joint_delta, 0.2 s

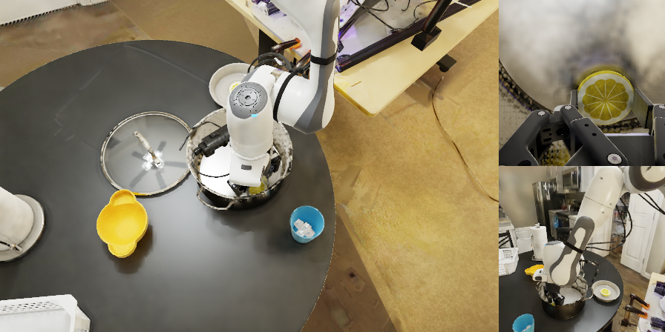R joints 26 36 3 -120 9 161 -63, 506 275 19, 1 7 -100, -99 12 0, 57. Camera 768 547 904, -29 -33 -90, -74 67 0

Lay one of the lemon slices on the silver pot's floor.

R499497501496499499501460
